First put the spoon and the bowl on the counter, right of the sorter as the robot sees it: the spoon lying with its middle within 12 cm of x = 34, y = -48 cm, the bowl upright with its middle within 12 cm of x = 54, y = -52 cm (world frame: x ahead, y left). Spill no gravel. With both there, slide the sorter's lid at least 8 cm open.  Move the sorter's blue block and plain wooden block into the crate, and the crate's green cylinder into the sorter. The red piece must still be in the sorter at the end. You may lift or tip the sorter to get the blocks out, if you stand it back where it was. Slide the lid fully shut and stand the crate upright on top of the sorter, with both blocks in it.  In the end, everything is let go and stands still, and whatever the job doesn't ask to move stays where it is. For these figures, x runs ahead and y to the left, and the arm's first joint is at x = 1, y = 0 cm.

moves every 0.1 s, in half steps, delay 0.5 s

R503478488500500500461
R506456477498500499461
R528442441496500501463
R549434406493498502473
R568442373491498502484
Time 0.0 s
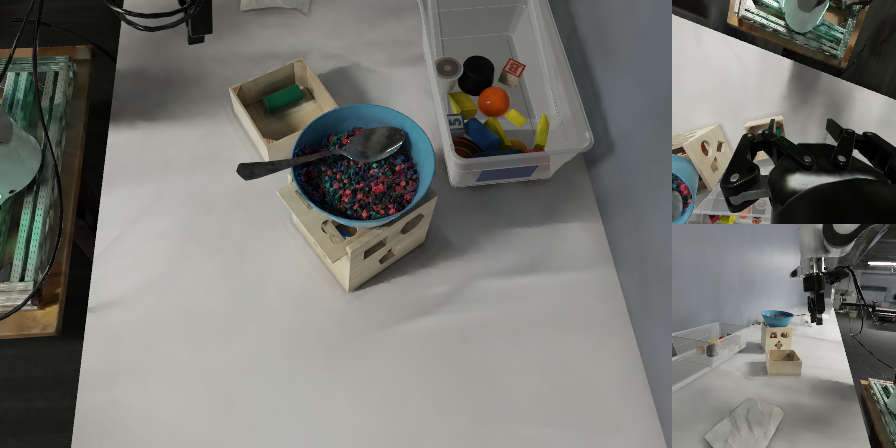C563 R450660408481598506465487593088e348564392

R583454357490496506494
R590468353488496507500
R592478353487496509500
R594482356487496509500
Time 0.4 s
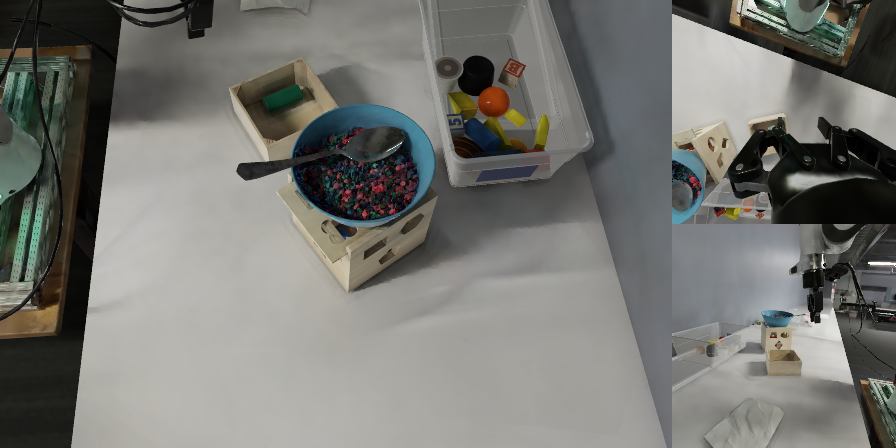C563 R453655405482598505465489593060e349564392

R593482358487494509500
R586482368489494509500
R579482379490494508500
R567482398492496508500
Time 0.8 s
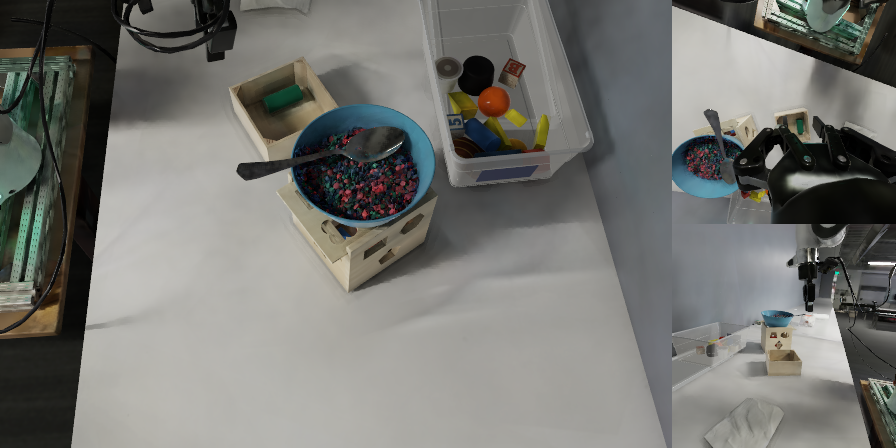C563 R464649386484599502465493594049e356563391

R555484413492496508500
R536486444493496509500
R520488466496496507500
R507490483498496506500
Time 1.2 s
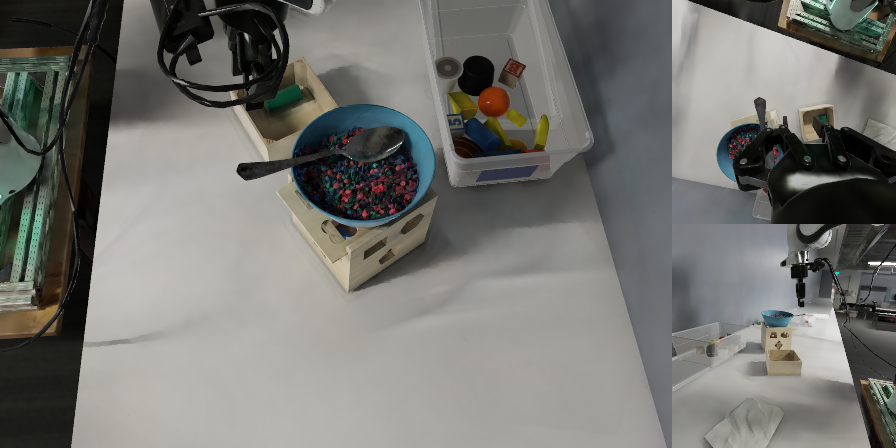C563 R477647366484599497465497594049e370564390

R499490489498496506500
R494490490498496506500
R494492490498496506500
R496494491
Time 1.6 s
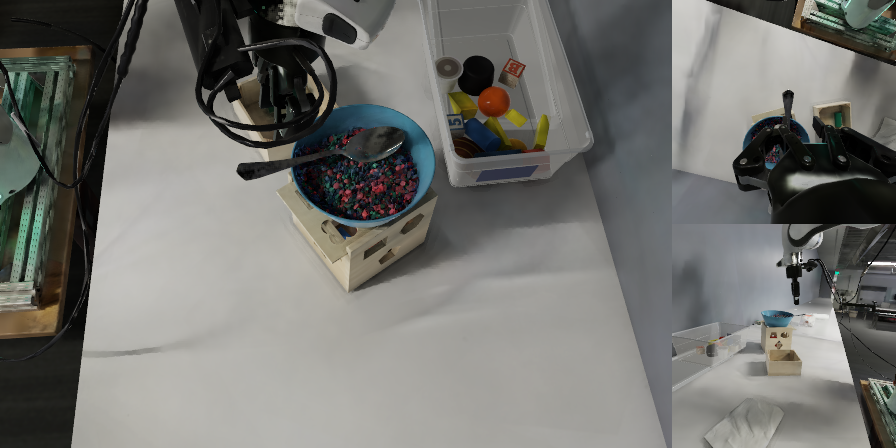C563 R485646355483598494465500594049e380567389

R498498493
R499500496
hold
hold
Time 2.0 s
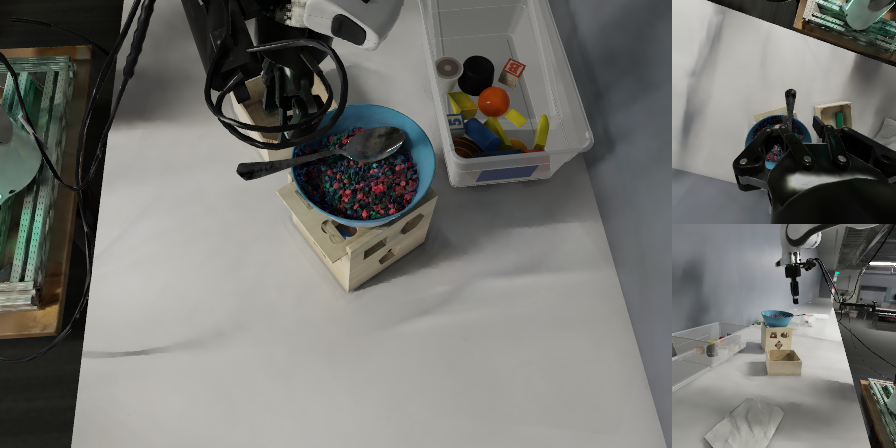C563 R485645355482598493464500593049e382567389

hold
hold
hold
R492518490500502500500
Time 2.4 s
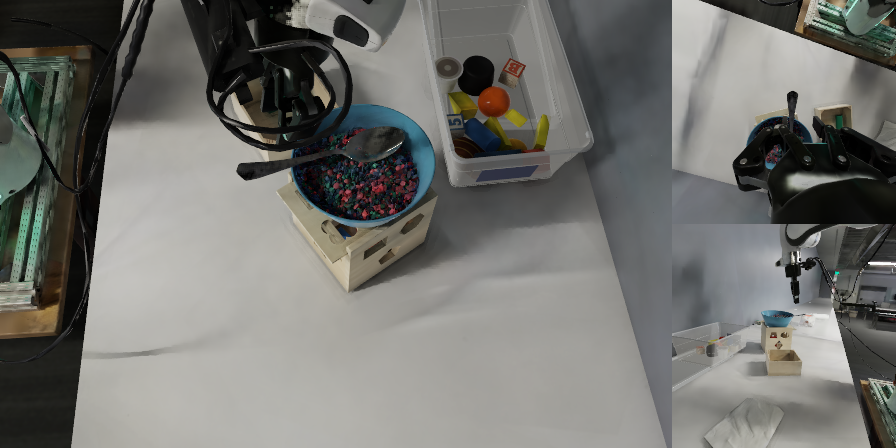C563 R485645353480598493463500593049e383567389

R484536477
R476560473500504500500
R474582474
R481586485
R488584492
R490570499500500494500
R489558503500500494500
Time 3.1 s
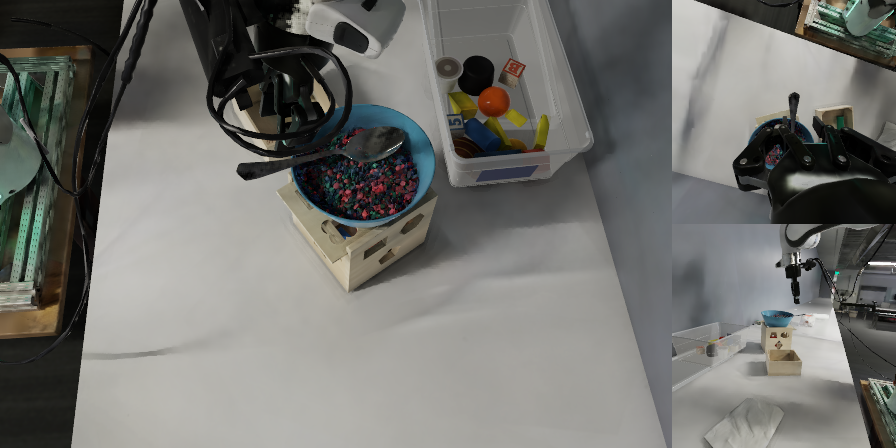C563 R484646352479597493463499593049e383568389

R491538502500502494500
R493522502500502494500
R496512501500502492500
R498508499498502491500
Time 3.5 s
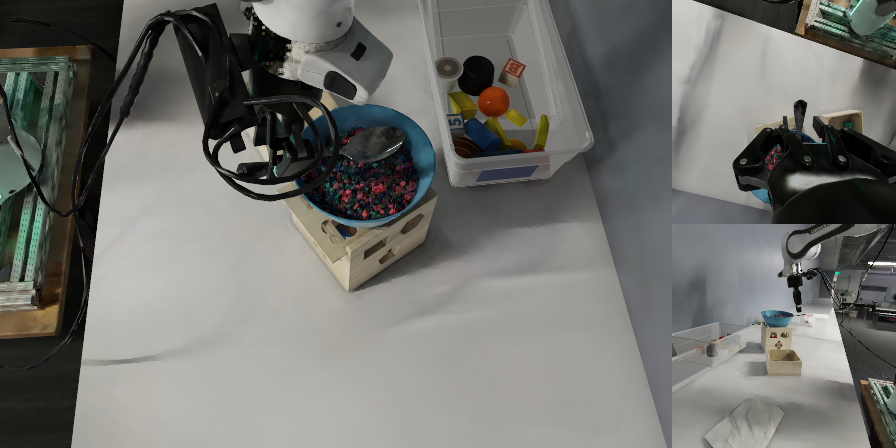C563 R481657349477597493464498593049e384568388

R498508499498502491500
R496508501500502494500
R493506502
R493500504
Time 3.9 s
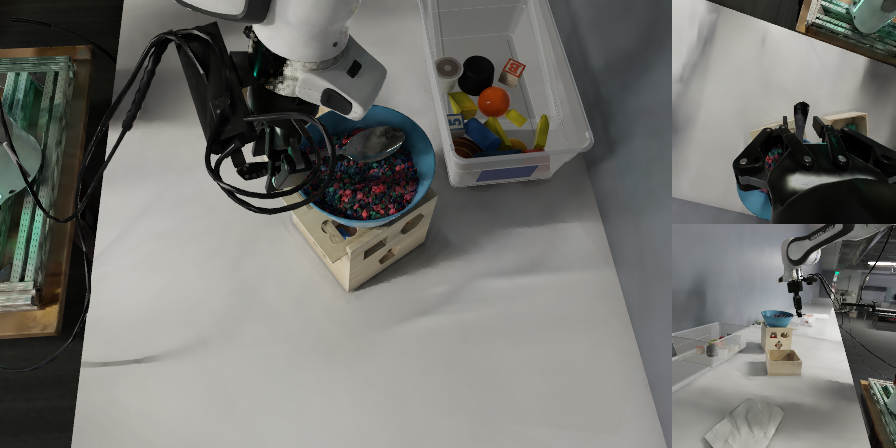C563 R480662350477597493464498593049e384568388

R495498505
R498496506
R500498506
R503500505
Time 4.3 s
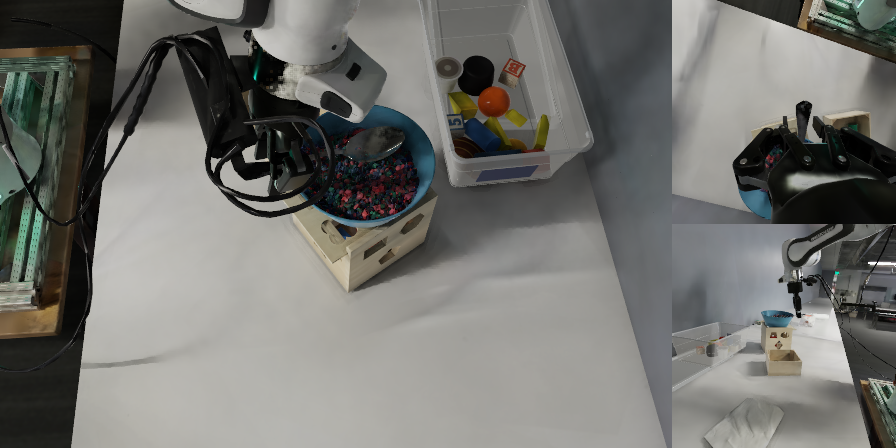C563 R481663349479597493464499593049e384568388

R503502503
hold
hold
hold
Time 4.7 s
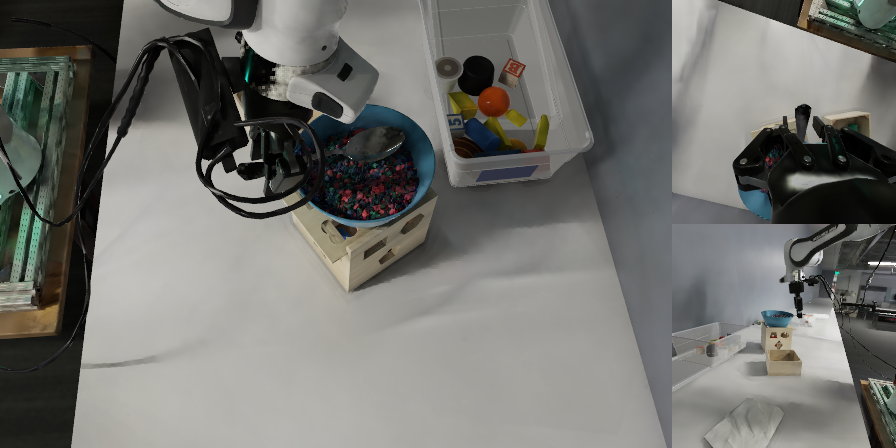C563 R480663349480598493464499593049e382567388

hold
hold
hold
hold
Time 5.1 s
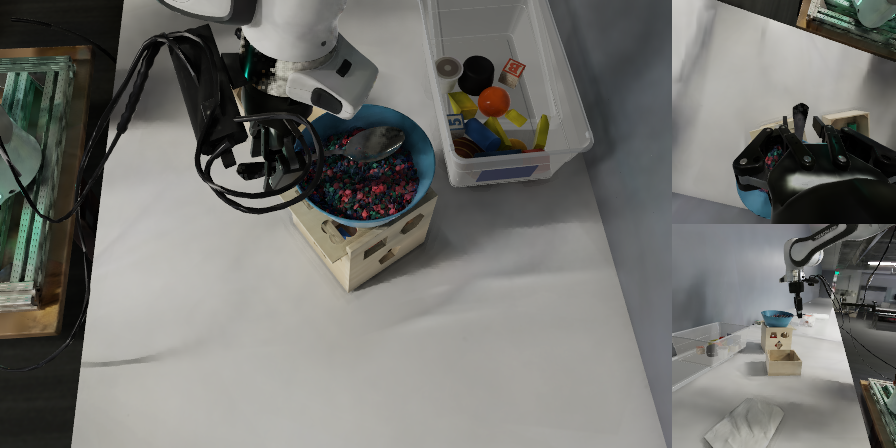C563 R480663350480598493465500594049e381567389

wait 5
R504498499
R504496499
R504496499500500500460
R502498499500500500460
R500498500500500500460
R500500500500500500465
R498500499500500500475
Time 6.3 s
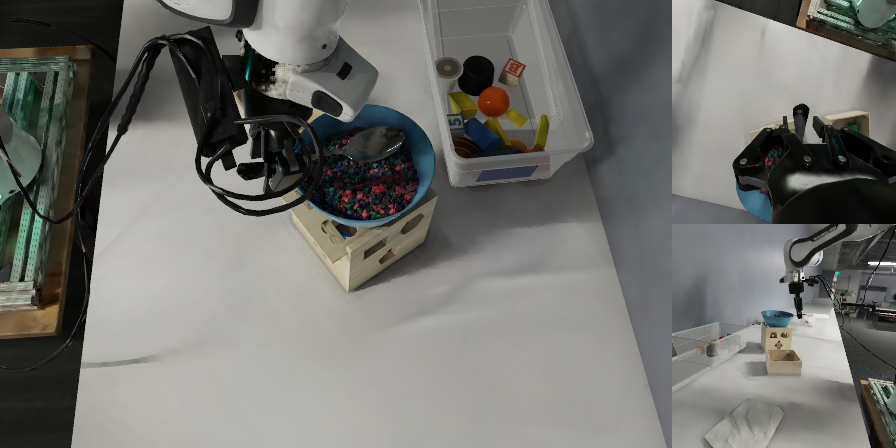C563 R480663350480598493465499594049e382567389

R498500499500500500479
R498500499500500500480
R498500499500500500480
hold
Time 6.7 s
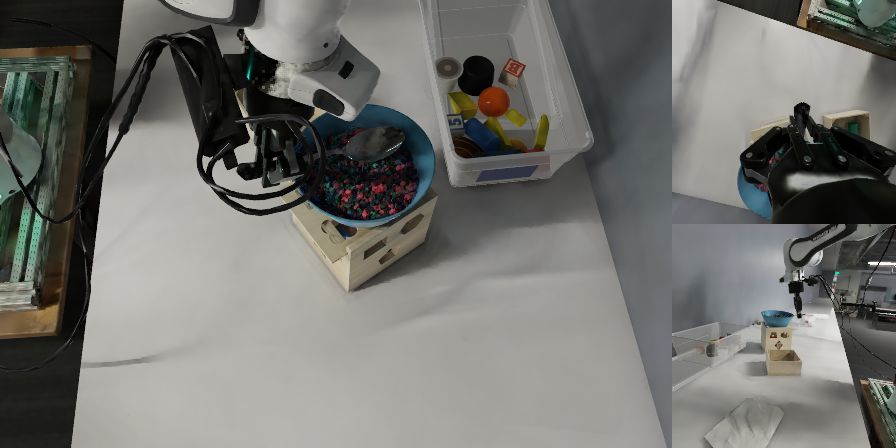C563 R480663349480598493465500594023e382567389

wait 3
R493476502
R489450503
R488426505
R486406505
R473396484501498498490
R460396464501498496490
R433430419504496493490
R412462383507492489490
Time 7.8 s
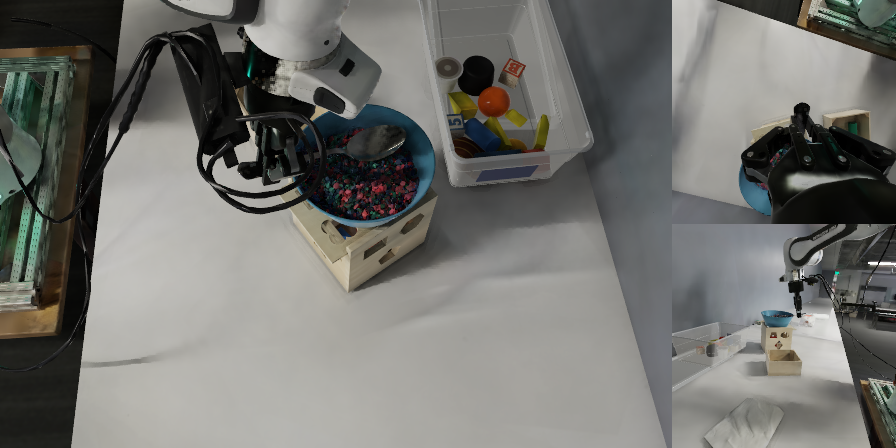C563 R481661349481598493465500594021e382567388

R391502362509490488490
R379534359511490484490
R383556368509490482490
R387564382507488481490
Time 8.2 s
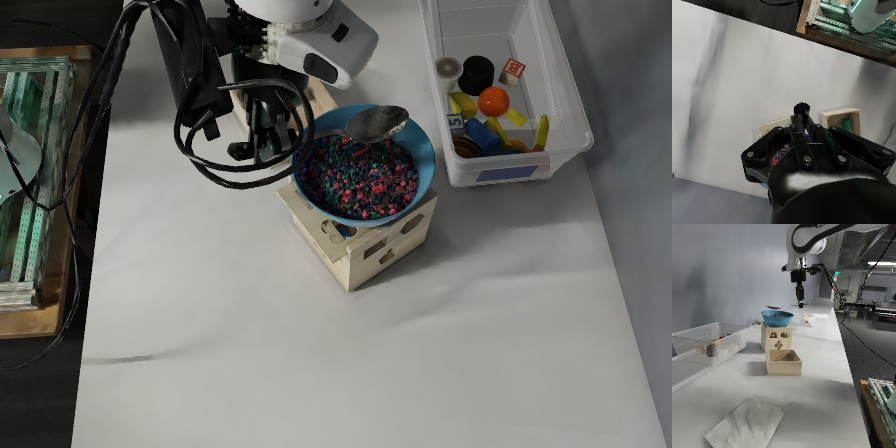C563 R479648347483598493466501594021e378566388

R398572395507488481490
R409576402507488481490
R421584410507488481490
R433588417509490482490
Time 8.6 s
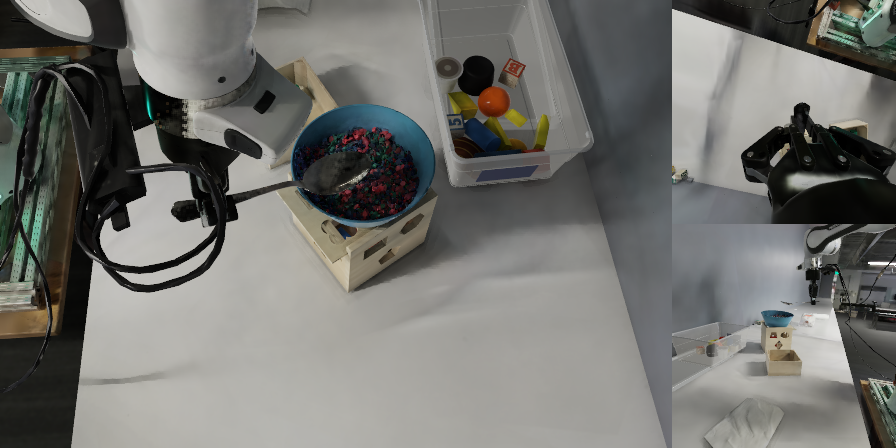C563 R466647325487599496466500594021e370565385

R447596421509492484490
R457604422506492485490
R469610425505492489490
R476614427503492490490
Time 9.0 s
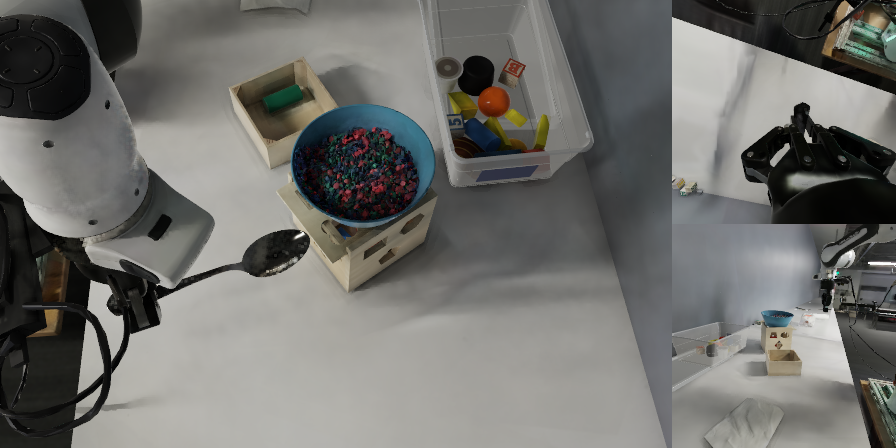C563 R450658305494600497464500593021e365564383

R484614431502494492490
R489614435502494494490
R494612440502496494490
R497608441501496496490
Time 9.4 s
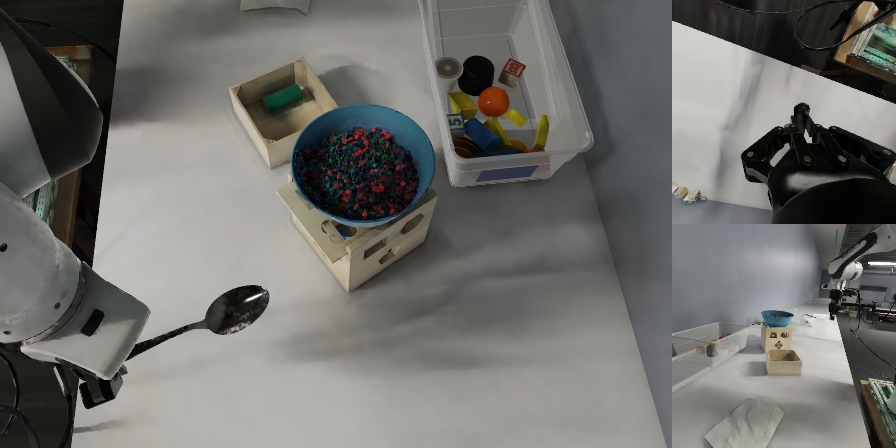C563 R440671292500600501462500592021e368565380

R502600447499496496490
R507594452499494496490
R508580469499494496490
R505566483501496496490
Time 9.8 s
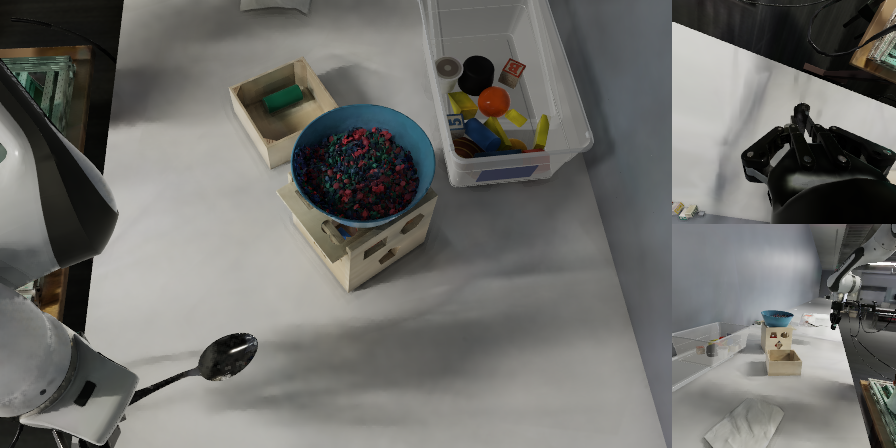C563 R437688283503600502461499592021e380569375

R507540489499496496490
R508518492500496494490
R508502492500496492490
R508496492500496492490
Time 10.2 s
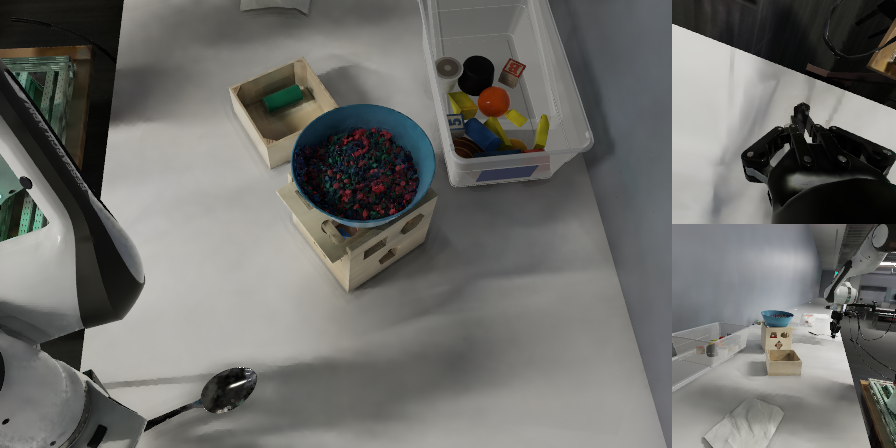C563 R435703278503600502461499592021e391575369

R507494491500498492490
R508496494500498492490
R505496497502498494490
R504496499
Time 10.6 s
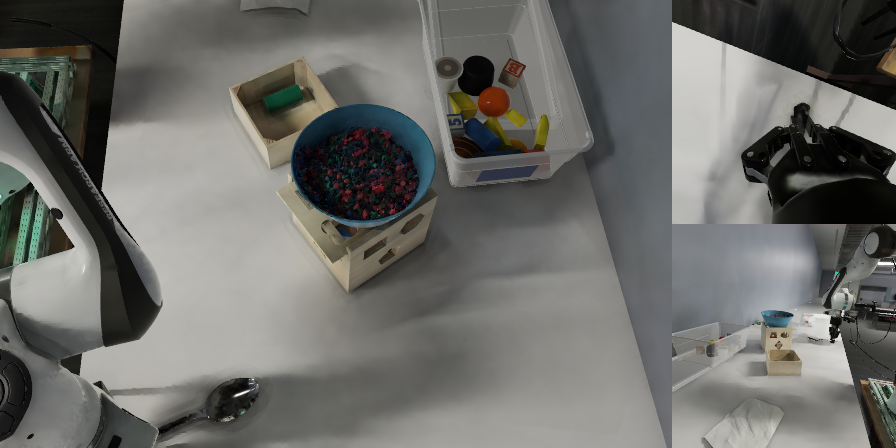C563 R435710277501600502460499592021e396578367

R502496501
R503498503
R501498504
R501498504
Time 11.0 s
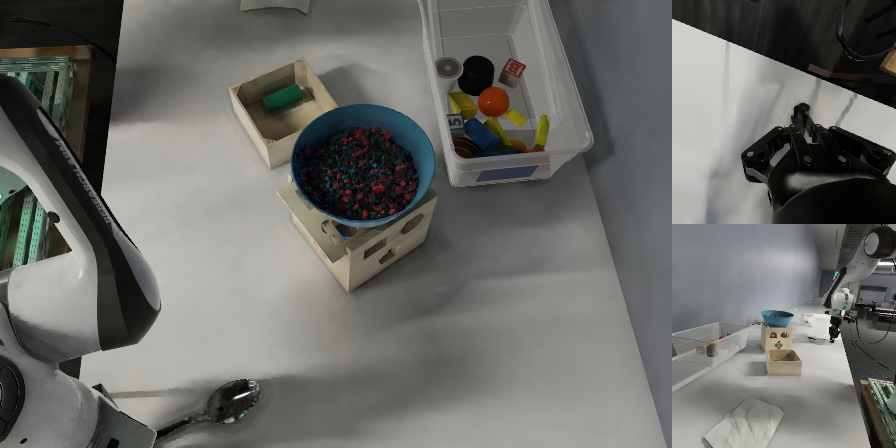C563 R436710276503600502460500591021e396578366

R499498504
R499498504
R499498504
R499498504
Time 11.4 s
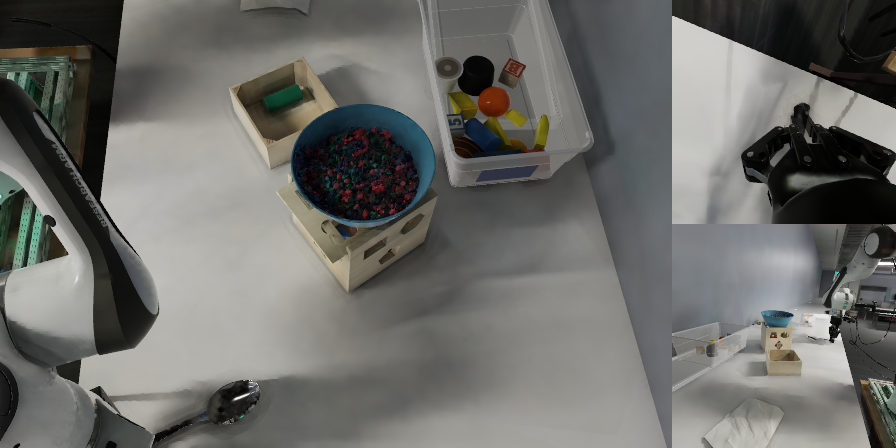C563 R436710275504600502459500591021e396579366

R499498504
R499498504500500500521
R499498504500500500521
R499498504500500500521
R497498503500500500513
R497500503
R496502505
R496502505
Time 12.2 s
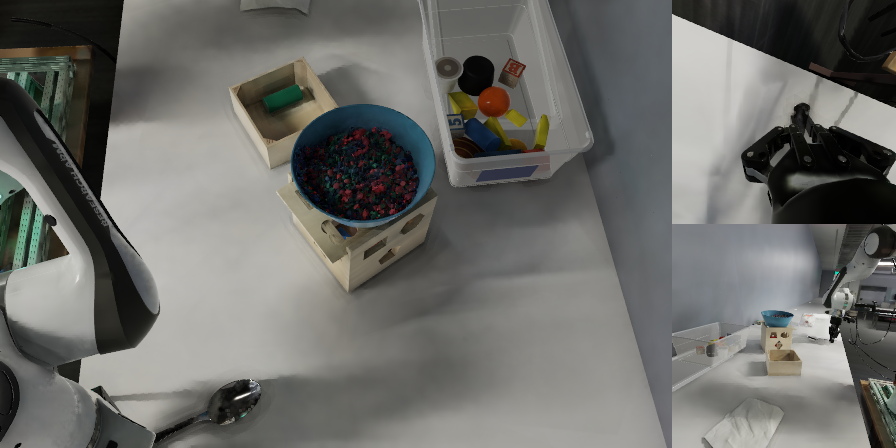C563 R436710275504600502459500591025e396579366

R496502505
R497502503
R497502503
hold
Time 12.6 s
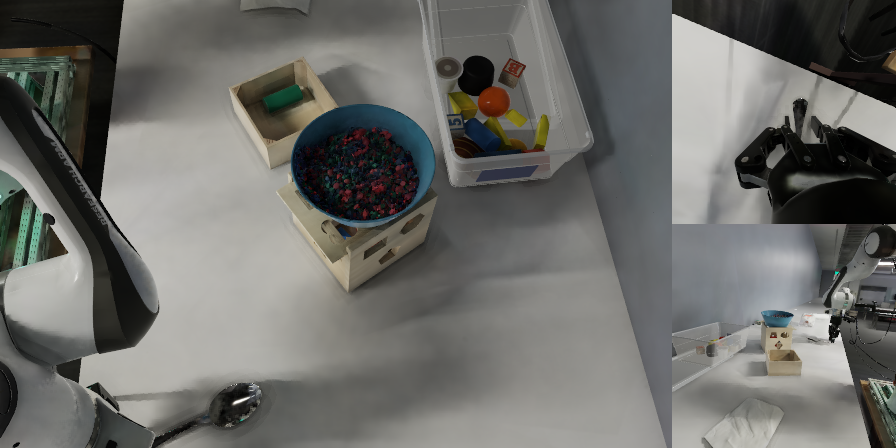C563 R436709275505600502459500591042e395578366

hold
R498466506
R495434511
R507392533498500499500
R521362553494504498500
R543356586490506497500
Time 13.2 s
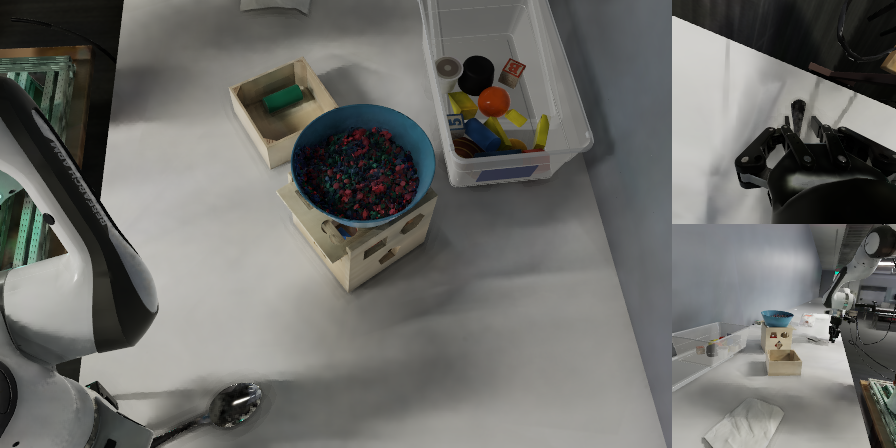C563 R436710276505600502459500591042e395578366

R559360611488508497500
R567378633487508494500
R572392640487508494500
R575406643485510494500
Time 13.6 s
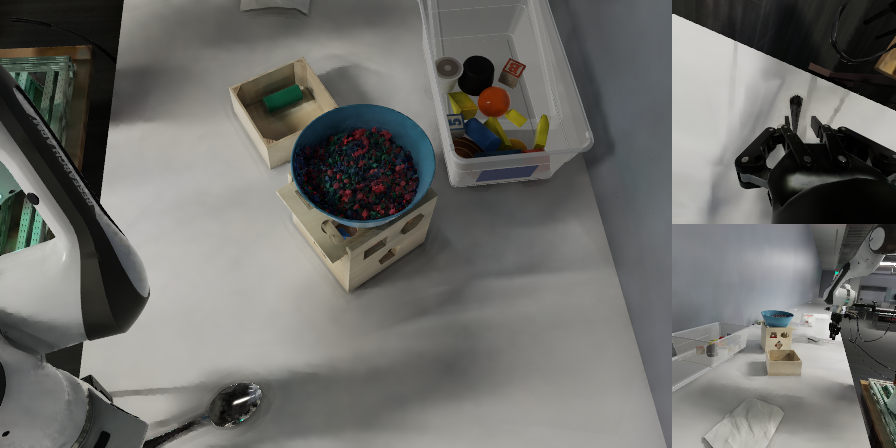C563 R437701277505600502458501591042e390575369

R577412641483510495500
R580420640483510495500
R580426638482510497500
R581430636480510497500
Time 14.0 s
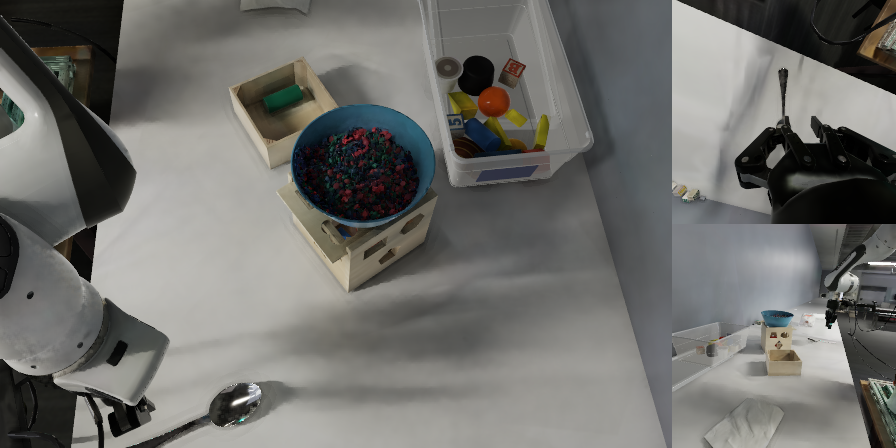C563 R447681291506600495459507591042e374567378

R583434635480512497500
R586438633480512497500
R586440632480512497500
R591442629480512499500
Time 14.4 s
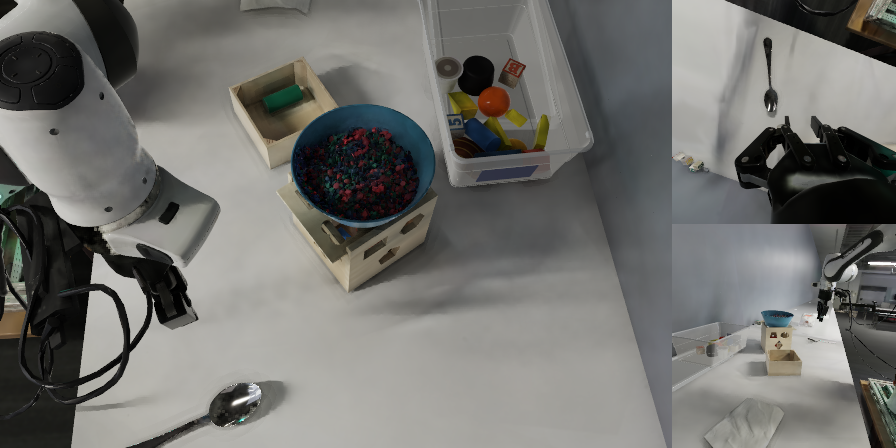C563 R460668313509599488461515591042e361564385

R598442626478512498500
R606448627478512498500
R615456625478512498500
R620480616480512499500
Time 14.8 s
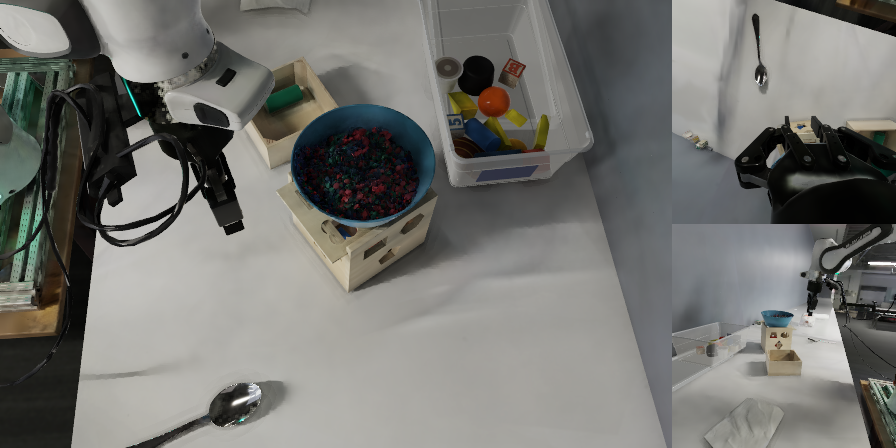C563 R472658336512597480464523590042e356563389

R624498609482512499500
R601530577485512500500
R579552553487510501500
R554548523491508502500
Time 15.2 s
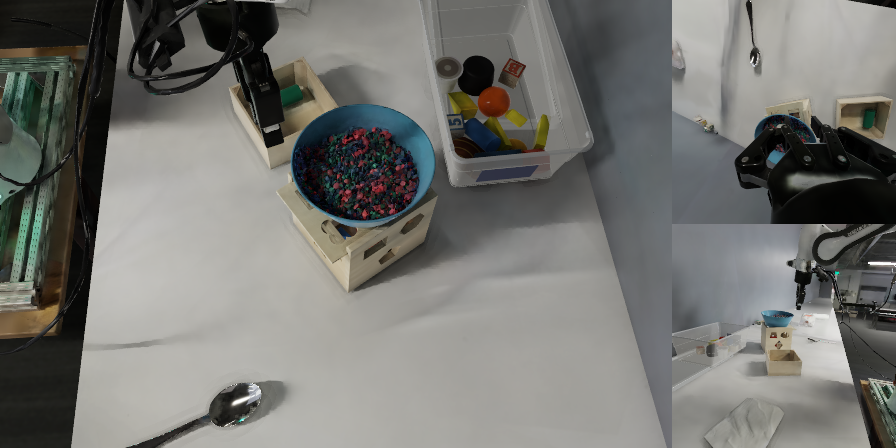C563 R484649358514595470467533589042e358563392

R538534504493508502500
R534516499496506501500
R530508498496506499500
R528506497
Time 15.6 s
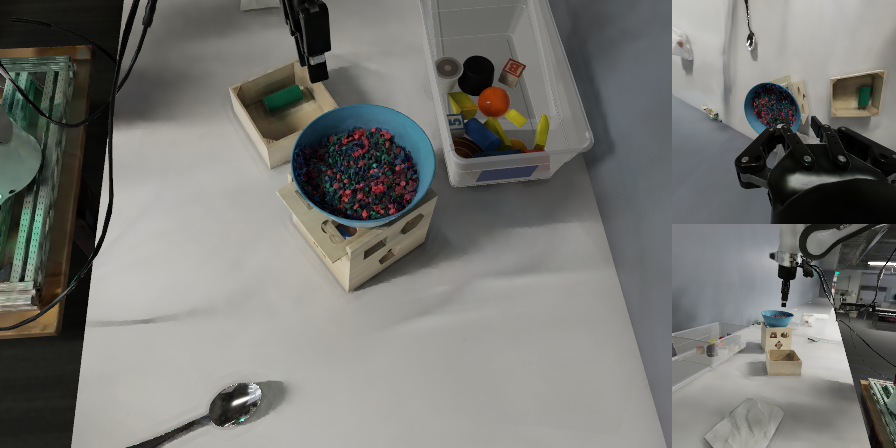C563 R496647375515592463470540587042e367564395

R525508499
R521510500
R516510500
R508506500
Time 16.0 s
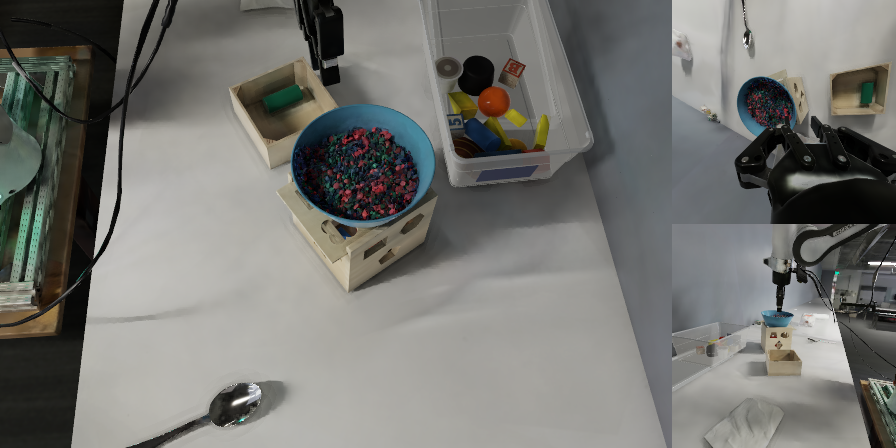C563 R499651377513591461471541586042e373565395

hold
hold
R496496501
R494496500
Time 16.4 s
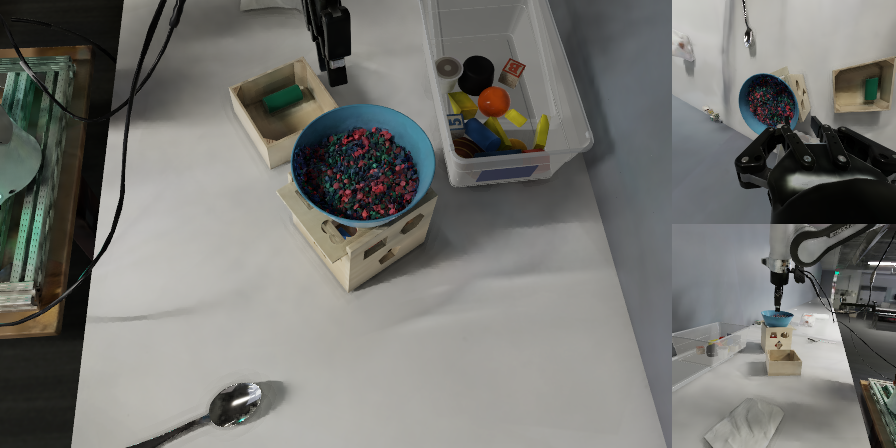C563 R501652377513591460473542586042e375565395

R494498500
R494498500
R494498500
R494498500
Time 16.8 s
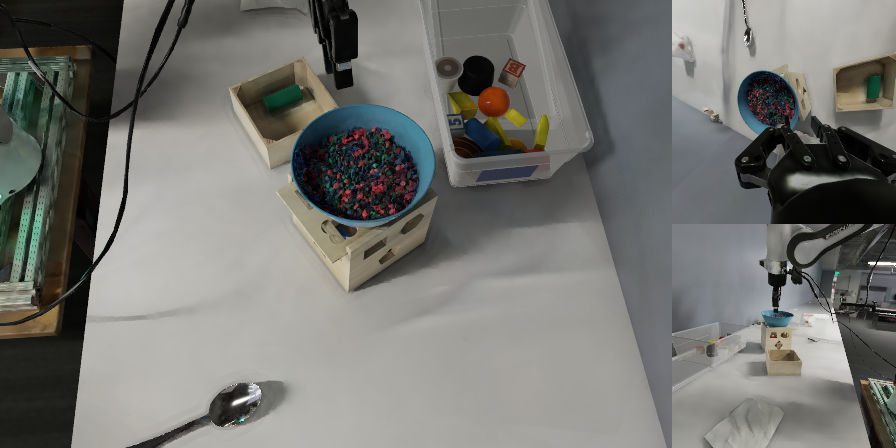C563 R502653377512591459473542586042e377566395

R494498500
R494498500
R494500498
R494502498
R496504499
R496504499
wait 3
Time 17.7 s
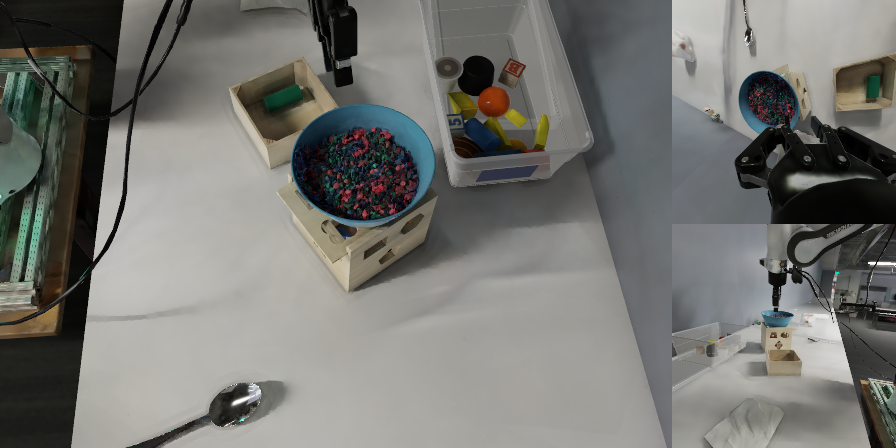C563 R502652377512590459473543586042e377565395

hold
hold
R511528491
R516554479
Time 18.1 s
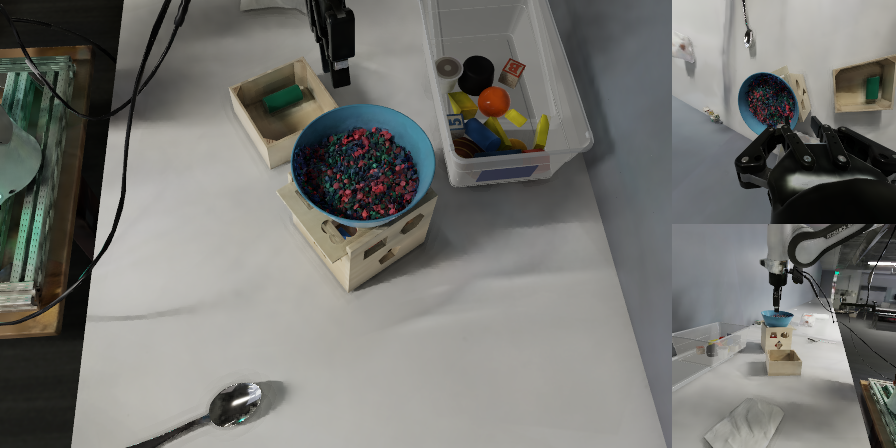C563 R501652377512591459473542586042e377565395

R520570474
R522578471
R520570474
R517562478
R515540483
R513524489
R515512492
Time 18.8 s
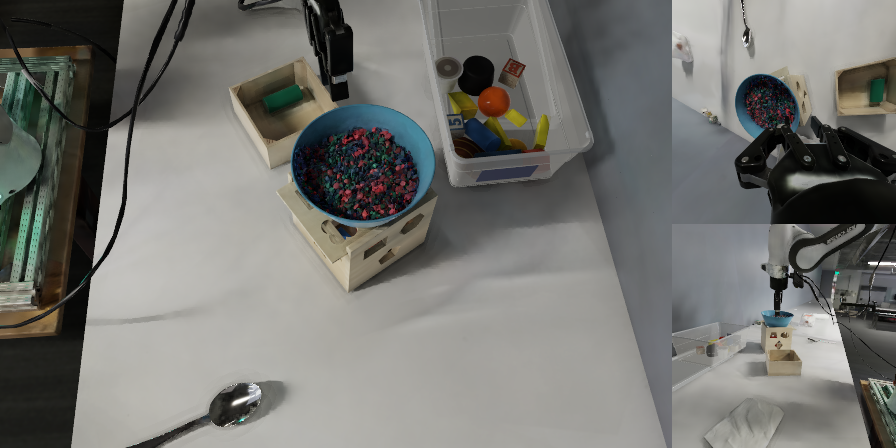C563 R501657375512591459472542586042e377566395

R516508494
R516506494
R516506494
R514508495
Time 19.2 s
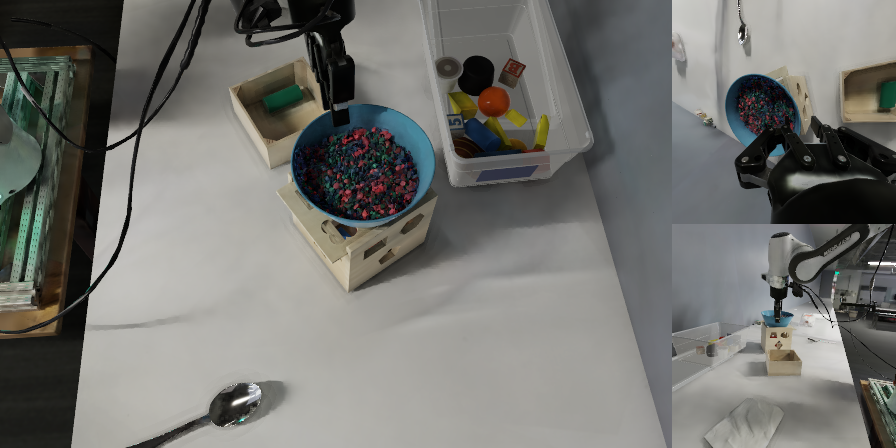C563 R501665372511591460472542586042e380566395

R511508497
R508506500
R506502502
R505496504
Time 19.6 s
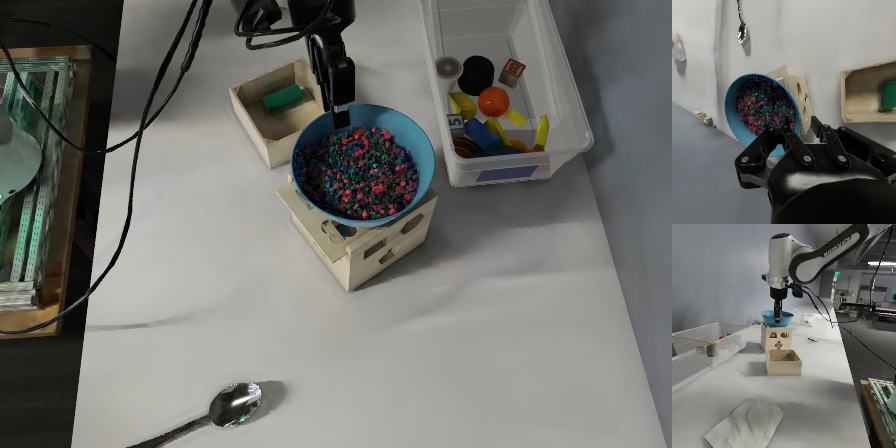C563 R502665372512591460472542586042e381566394

R504494501
R502494501
hold
hold
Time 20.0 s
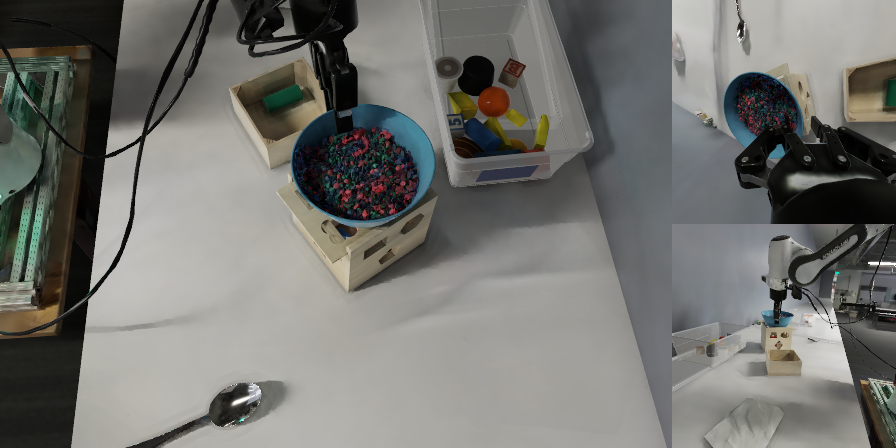C563 R503667371512591460473542586042e382567394

hold
hold
R498500499499500502460
R498500499499500502460
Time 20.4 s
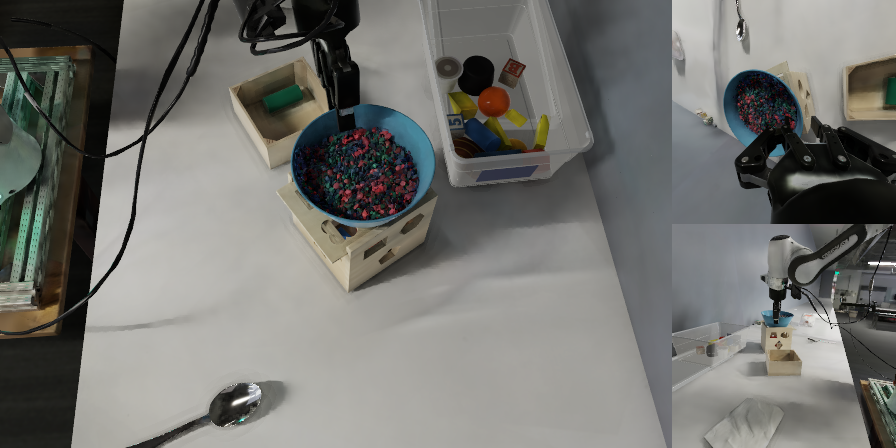C563 R503666371513591460473542586042e382567394

R498500499499500502461
R498500499499500502471
R498500499499500502482
R498498499499500502492
hold
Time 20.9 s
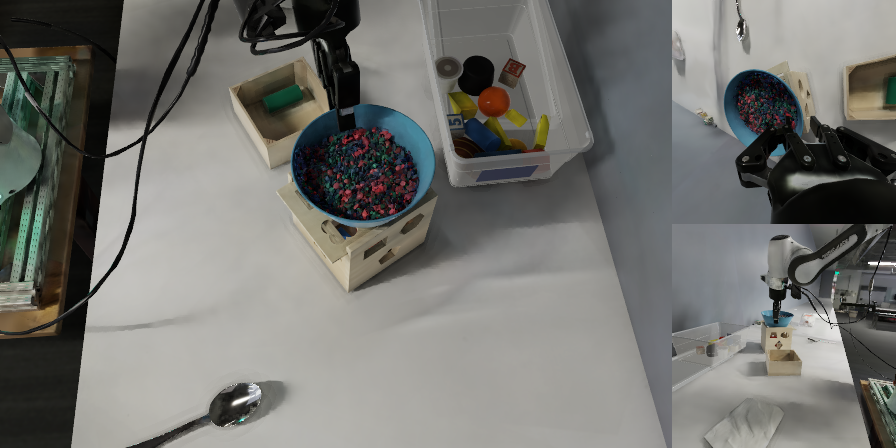C563 R504666371513591460473542586034e382567394

hold
hold
hold
hold
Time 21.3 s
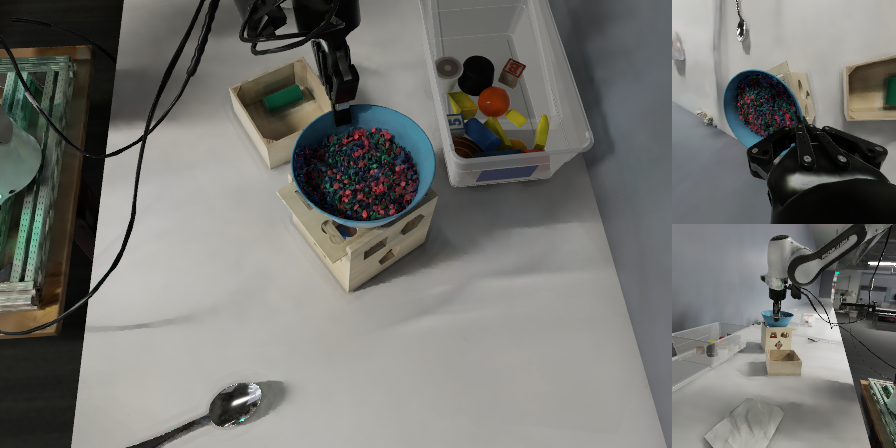C563 R503667371513591459473542586003e382567394

hold
hold
R494474500
R489450501
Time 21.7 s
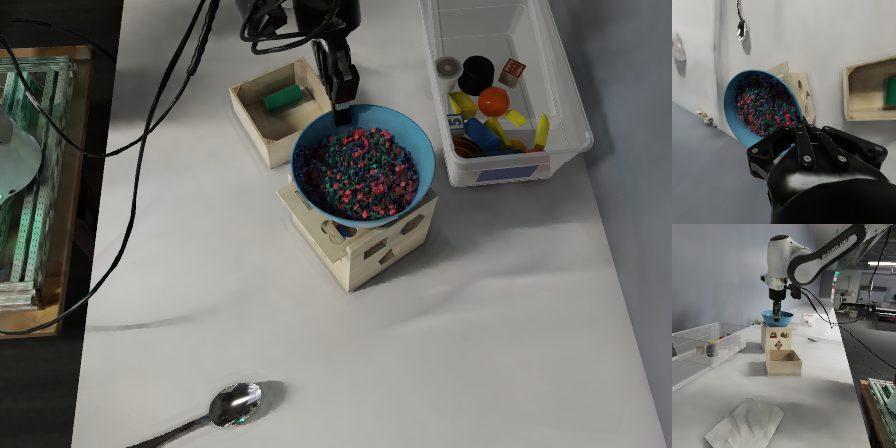C563 R503667371512591459473543586003e382567394

R490424483
R493402467
R497406429
R499418392502496494497
R500446363502496494497
R501470353
R504490356502496494497
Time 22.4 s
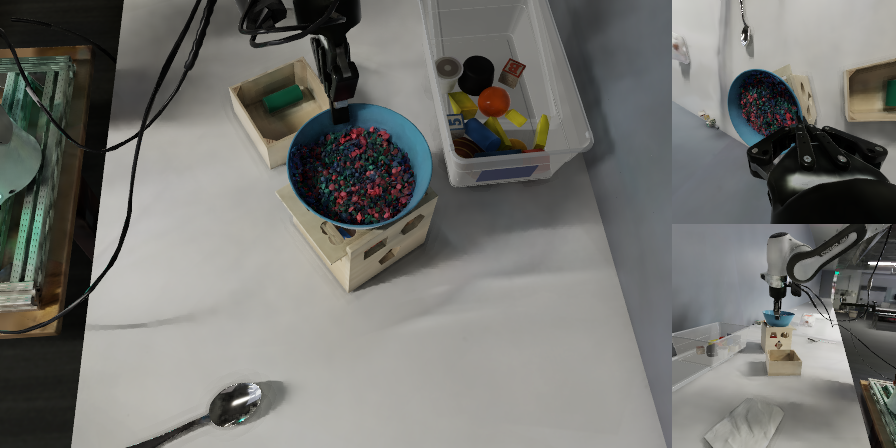C563 R503663370510590458473543586003e382567394

R511500360500494492497
R518508366500494492497
R521514369500494492497
R523516371500494492497
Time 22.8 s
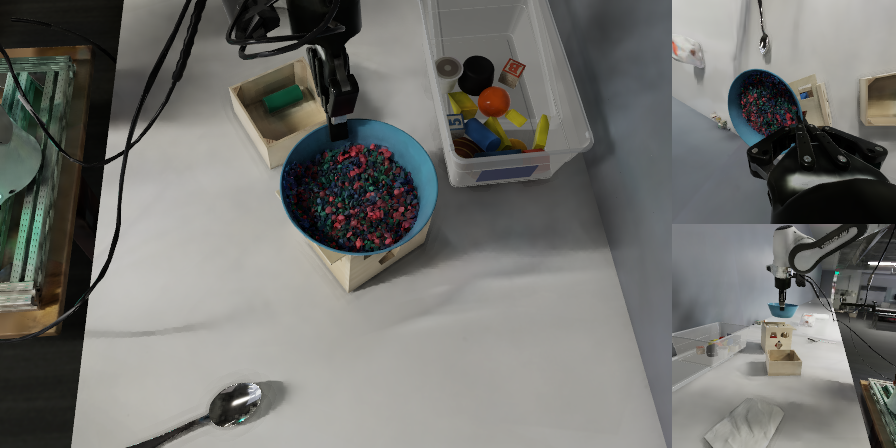C563 R502654354509590457473544586003e379566392

R524518374501494490497
R527524379499494489497
R526528381499494489497
R528534390498494491497
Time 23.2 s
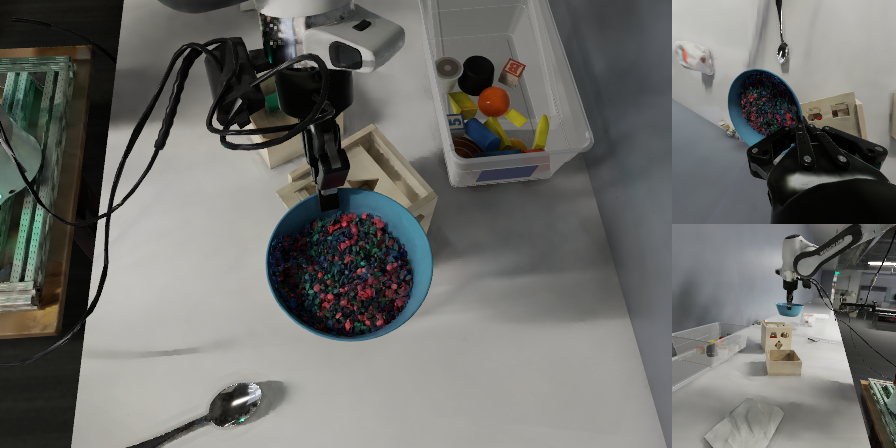C563 R499656332509590457473544586003e381567389

R529540396498494491497
R528546406499494489497
R530552413499494489497
R529556425497494489497
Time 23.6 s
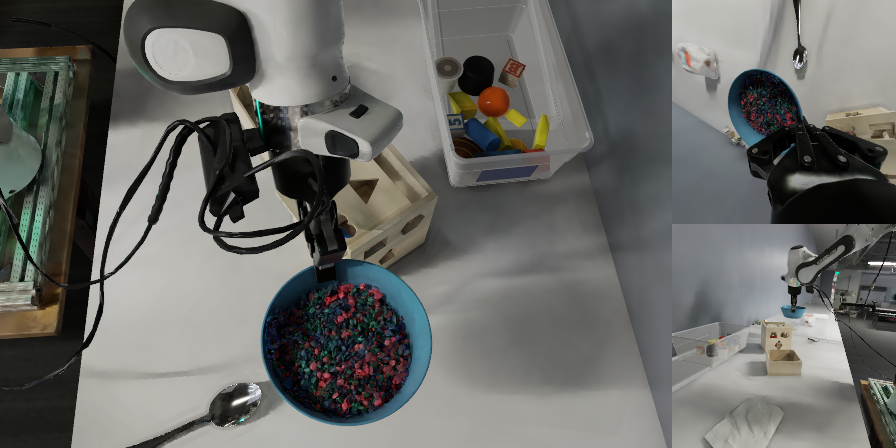C563 R498662313509590456473544586003e386569384

R528560435497496489497
R526560449497496489497
R526560457499496489497
R525554470499496489497
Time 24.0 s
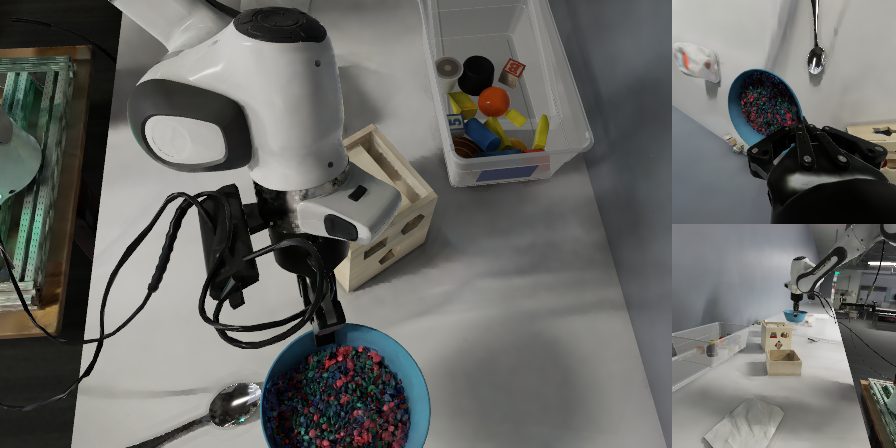C563 R498671298509590456473544585003e393573380

R523548475497496489497
R524542482497496489497
R523536484497498489497
R518528488497498489497
